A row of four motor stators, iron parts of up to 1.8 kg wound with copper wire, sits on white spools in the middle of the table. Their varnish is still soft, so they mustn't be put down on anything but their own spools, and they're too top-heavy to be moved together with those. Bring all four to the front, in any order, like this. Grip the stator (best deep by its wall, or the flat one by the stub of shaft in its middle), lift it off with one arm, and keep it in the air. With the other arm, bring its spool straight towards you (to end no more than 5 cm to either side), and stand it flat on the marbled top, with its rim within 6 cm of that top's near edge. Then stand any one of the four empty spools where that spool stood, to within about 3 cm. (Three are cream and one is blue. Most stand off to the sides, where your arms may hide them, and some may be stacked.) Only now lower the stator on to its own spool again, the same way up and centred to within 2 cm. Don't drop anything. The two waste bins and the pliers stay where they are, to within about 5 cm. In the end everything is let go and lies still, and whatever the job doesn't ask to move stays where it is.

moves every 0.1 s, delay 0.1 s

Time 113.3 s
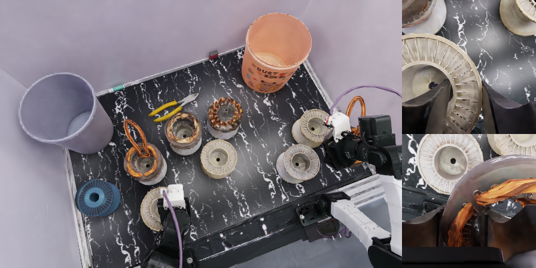C572 R603707296474590534581502558035 L482718262499565576600498503039

L522487522507502503490
L522488523507501503490
L523487523508502503490
L530484524509504502490
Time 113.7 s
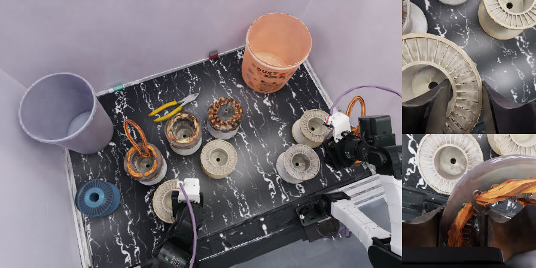C572 R603707296474590534581502558035 L492717267505564576600499494039

L524484522508502502490
L524485522508502501490
L526485522508502502490
L533485524509504502490
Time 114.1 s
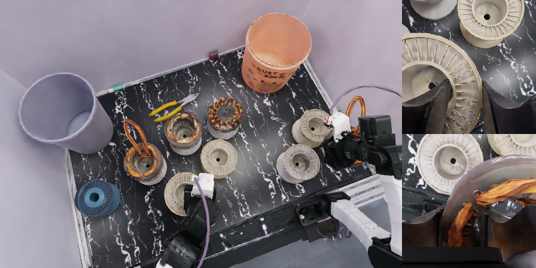C572 R603707296474590534581502558035 L504713272514561578599498484039

L526487520508502502490
L526487521509501501490
L527485521510501501490
L535483524510503501490
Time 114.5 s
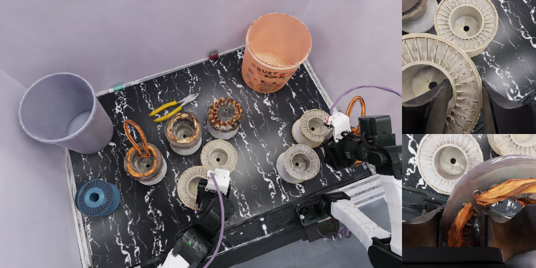C572 R603707296474590534581502558035 L513712275519558579597498478039

L527486521509502501490
L527486521509502501490
L528485520510503502490
L536484522510504502490
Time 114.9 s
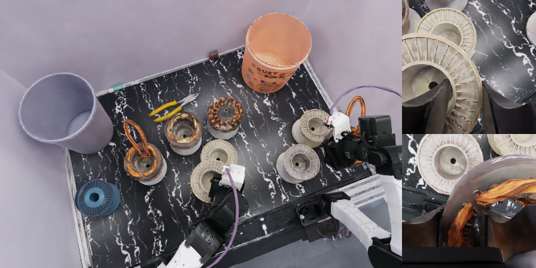C572 R603707296474590534581502558035 L526709279527555579595497470039

L528486519510503502490
L528487521510503501490
L529487522510503501490
L537486525510504501490
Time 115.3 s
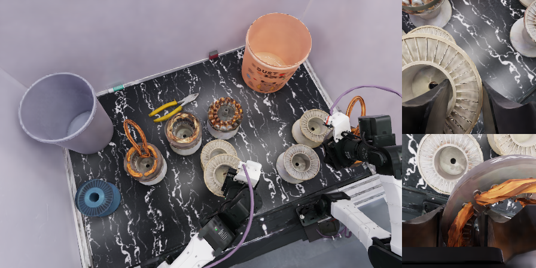C572 R603707296474590534581502558035 L534707283531551580594498465039

L531488521509503501490
L530490522508504500490
L531492524507505500490
L538492529507507500490
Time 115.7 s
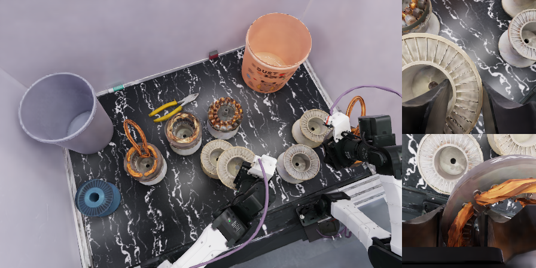C572 R603707296474590534581502558035 L544706288536548580591498460039

L531493524507506500490
L529498525506507501490
L528499527505507501490
L534499534505508500490
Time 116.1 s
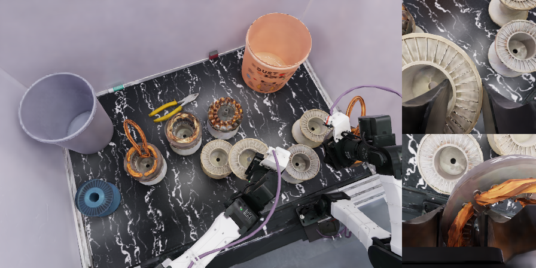C572 R603707296474590534581502558035 L555707293543547577588499452039

L527500528505507500490
L520505531504506501490
L517508535503506502490
L521508543503507502490
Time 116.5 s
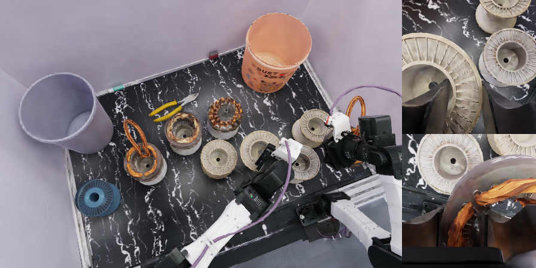C572 R603707296474590534581502558035 L564709300549548573584498445039

L516508535503506502490
L511514533502506503490
L509516533501507504490
L511517540500508504490
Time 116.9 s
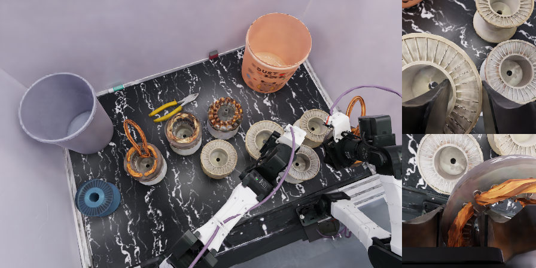C572 R603707296474590534581502558035 L569714310553549569580497440039

L506516533500506504490
L503523530499506506490
L503527528498506507490
L507528535498508507490
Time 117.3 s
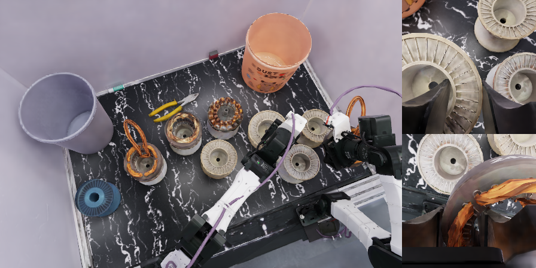C572 R603707296474590534581502558035 L573719320557551565576497435039

L507532539497507507490
L503537538496507508490
L500533529497506508490
L500533524497506507490
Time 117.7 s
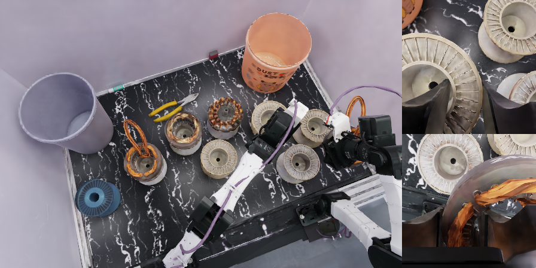C572 R603707296474590534581502558035 L577727333559554560572497431039

L501533521497506507490
L503531518498505506490
L501533514499503505490
L496532507498501506490
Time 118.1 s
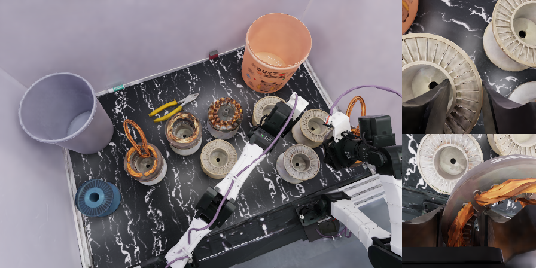C572 R603707296474590534581502558035 L580734339561556556569497428039

L495526505499501505490
L495515506501500504523
L495509506502500503523
L495509506501500503522
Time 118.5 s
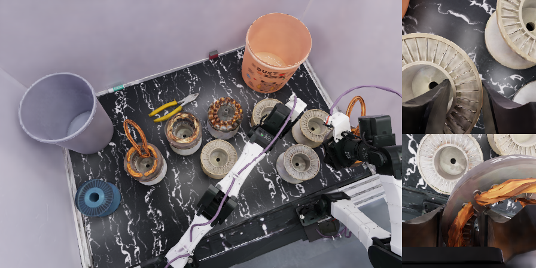C572 R603707296474590534581502558035 L580738338560558554568497427059

L495509505501500503500
L495510505501500503500
L493517503499499504500
L493517502499499504500
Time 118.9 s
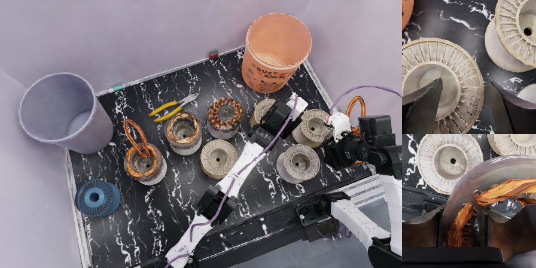C572 R603707296474590534581502558035 L580736339561557555568499426061

L492511501499499503500
L492504499
L492488496500499500500
L493470495502499498500
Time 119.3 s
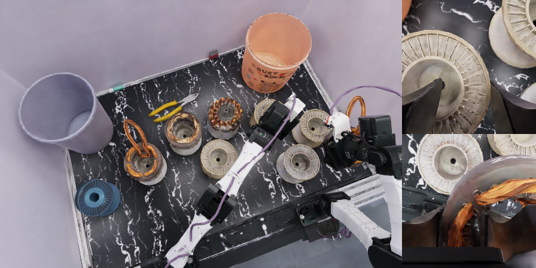C572 R603707296474590534581502558035 L578741339559559554568499426061

L493462494503499497500
L494451493504499496500
L495454495504499496500
L497458496504499496500
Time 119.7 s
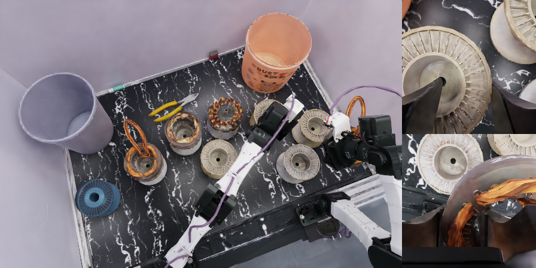C572 R603707296474590534581502558035 L577738339559559554568500426061

L498466497503499497500
L498471497502499497500
L498472497502499497500
L498472497502499497500
L498473497502499498500
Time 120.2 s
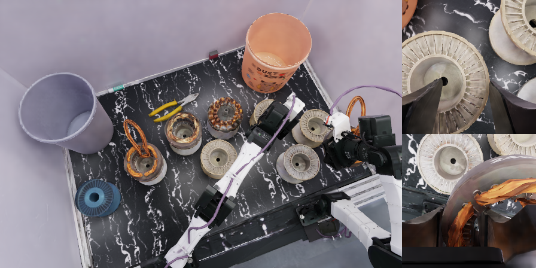C572 R603707296474590534581502558035 L577734338560557555568500426061

L498478497
L499487498
hold
L500507500
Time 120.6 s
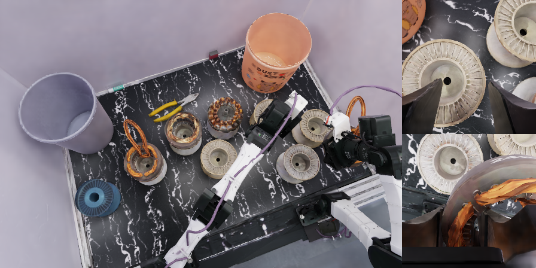C572 R603707296474590534581502558035 L576727338561555557568500427061

L500508500
L501507501
L501506501
L501505501
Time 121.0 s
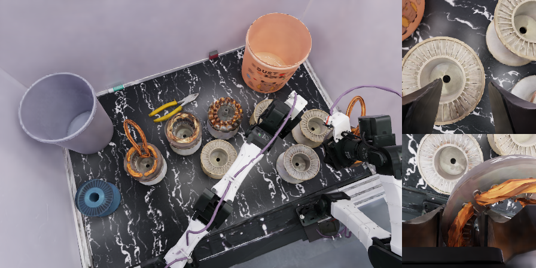C572 R603707296474590534581502558035 L576727338560556557569500428061

L502505501
L502505501
L502505501
L502505501
L498497499500497500500
L494490498500494500500
L485479494499488501500
L477468489499483501500
L477466488499485501500
L471456485499483501500
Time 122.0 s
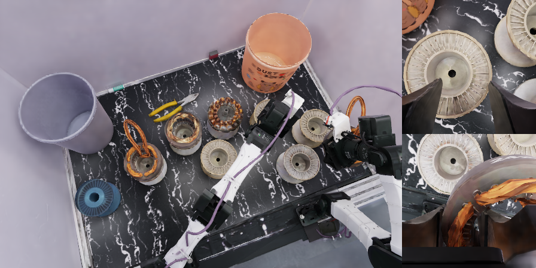C572 R603707296474590534581502558035 L571726338551559562577500436061

L468453483500481500500
L468463482498482501500
R495506498499497500490 L463470479497481502500
R489512496499494500490 L460474478496480502500
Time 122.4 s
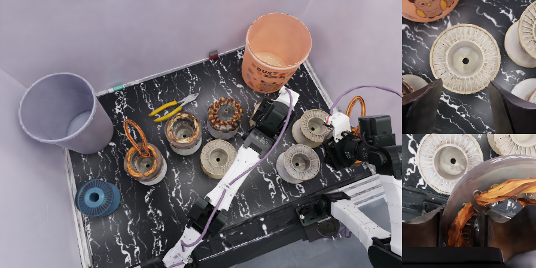C572 R602707296473590534580502559035 L562714335539558571588500452061

R487514495499493500490 L461482478495482503500
R481524493498490500490 L457485478495481503500
R478530491498489499490 L453486478495480503500
R477533491498488499490 L452490477495481503500
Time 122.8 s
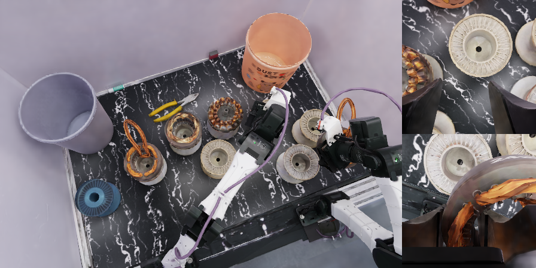C572 R596712293470591528571502571035 L552711330526563574594500467061

R475533491498488499490 L449491477495481502500
R476531492499490499490 L445492479495480502500
R476531493500490498490 L442494479495479502500
R480527494501492499490 L441495479495479502500
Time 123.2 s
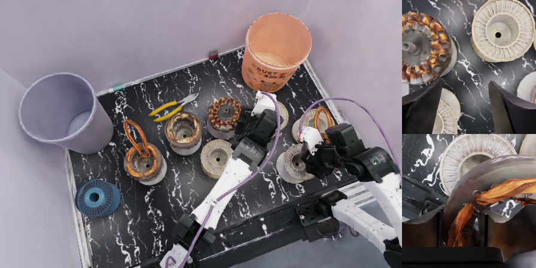C572 R589720290467592521559503581035 L541709326514566574598500481061

R485524496501495498490 L442497476495480502500
R490520497501497498490 L443498476494480502500
R496515500 L443498475494480502505
R500511501 L444499475495479501505
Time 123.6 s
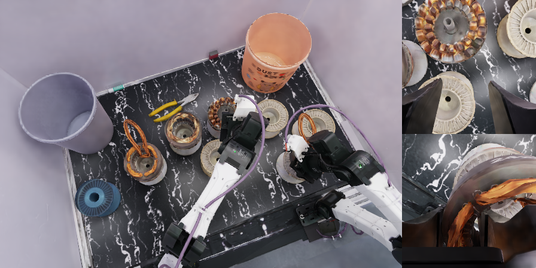C572 R583725288464592518551503586035 L525709321499569572600499502064

R504508502500504498490 L444501474494480502500
R505508501500504497490 L444501473494480502500
R506508500499504497490 L444500473494480501500
R506508500499504497490 L445501473494480502500
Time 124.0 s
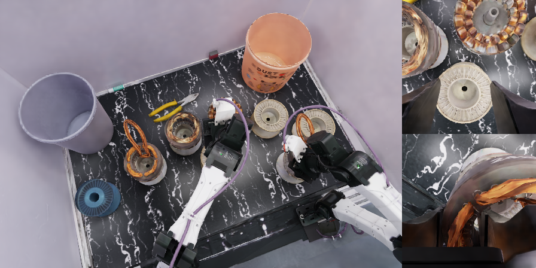C572 R583726288464591519552503586035 L512709317489572568598499518066

R506507499499503497490 L445501471494480502500
R504505499499502498490 L446501471494479502500
R503502500 L448503470494480502500
L447503469494480501500
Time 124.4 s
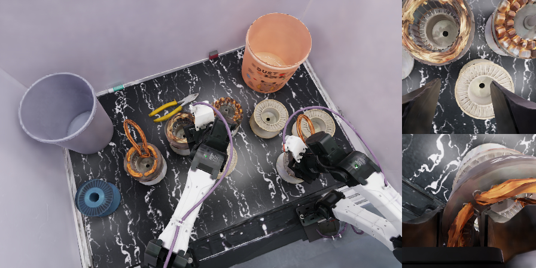C572 R584727288466592519554502584035 L499708312477575562593498536066

L446503468494480501500
L449502469494481501500
L449502469494480501500
L449504468494480501500
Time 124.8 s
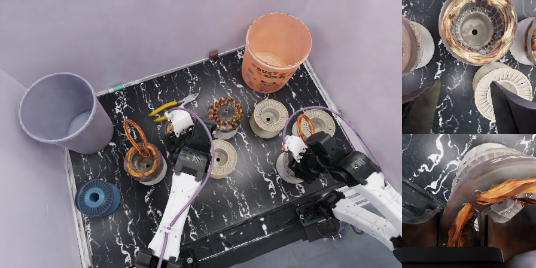C572 R584727288466592519554502584035 L483708307467577554584497555066

L452506468493481502500
L451507466493481502500
L451506467493481501500
L454506467493481501500
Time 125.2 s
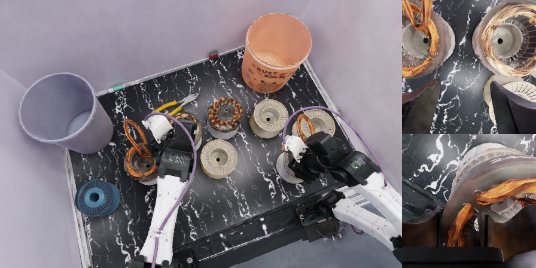C572 R584727288466592519554502584035 L471708303460579546574497568066

L453506466494481500500
L454507465494481500500
L457508465493482500500
L461507467494483500500
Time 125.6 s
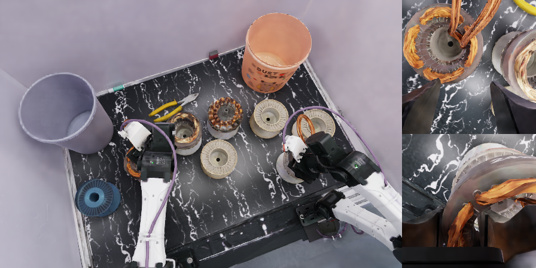C572 R584727288466592519554502584035 L456709297453581535557497582066

L468508470494486500505
L474508472494488500505
L479507473494490500500
L483506476494492500500
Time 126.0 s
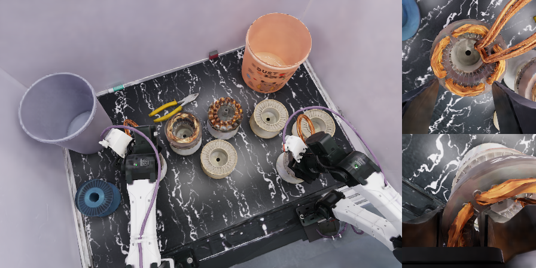C572 R584727288466592519554502584035 L448710294451582529547497588071

L489505478494495500500
L491505479494496500500
L492505479494496500500
L491506479495496500500
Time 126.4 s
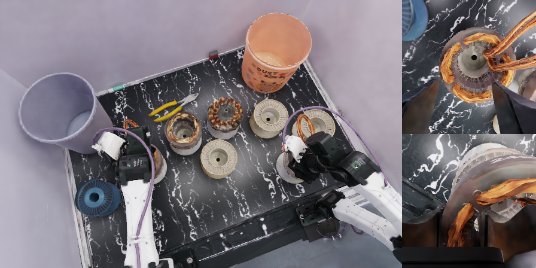C572 R584727288466592519553502585035 L445710292450582526543498590071

L490506479495495500500
L491506479495495500500
L493505481495496500500
L496505482495497500500
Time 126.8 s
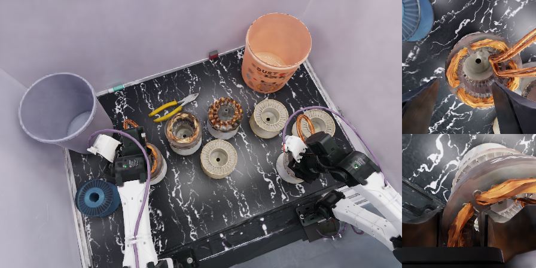C572 R584727288466592519553502585035 L442711291449583524540498592071

L498505483495498500500
L499505483495499500500
L499504483495499500500
L499505483495499500500
L499504483495499500500
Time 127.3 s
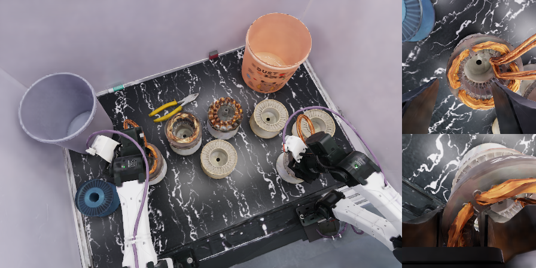C572 R584727288466592519553502585035 L442711290449583523539498592071

L500504485495500500500
L500501490497500500500
L500501495
L499501498
